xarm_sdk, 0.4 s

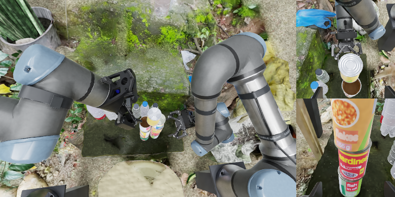R 293 -164 121, -6 82 -57, 100 8 1, 87. L 287 -11 456, 1 -57 -82, -100 0 0, 87. Camera 106 1 913, 43 -9 -90, -11 -99 5
right.set_servo_cartesian([292.6, -163.7, 121.1, 179.2, -55.2, 95.4])
right.set_gripper_position(848)
left.set_servo_cartesian([287.2, -11.0, 456.4, -179.7, -34.6, -90.0])
left.set_gripper_position(843)

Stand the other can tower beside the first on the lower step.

finish()
